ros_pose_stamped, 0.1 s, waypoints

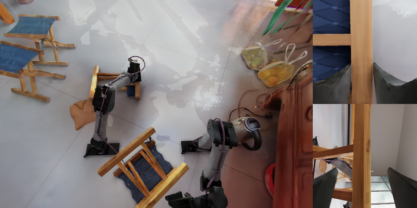R -269 -82 279, -17 98 6, -11 -8 99, 81. L 534 96 55, 70 -7 -71, 1 -99 11, 32. Camera -182 -21 990, 46 -3 -89, -3 -100 1
right_pose: {position: {x: -0.2690, y: -0.0822, z: 0.2788}, orientation: {x: 0.098, y: -0.678, z: -0.729, w: 0.019}}
right_gripper: {position: 0.0808}
left_pose: {position: {x: 0.5339, y: 0.0961, z: 0.0549}, orientation: {x: 0.924, y: 0.024, z: 0.379, w: 0.049}}
left_gripper: {position: 0.0317}

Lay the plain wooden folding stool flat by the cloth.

right_pose: {position: {x: -0.2680, y: -0.0805, z: 0.2749}, orientation: {x: 0.094, y: -0.680, z: -0.727, w: 0.016}}
right_gripper: {position: 0.0798}
left_pose: {position: {x: 0.5294, y: 0.1031, z: 0.0422}, orientation: {x: 0.931, y: 0.017, z: 0.364, w: 0.040}}
left_gripper: {position: 0.0000}
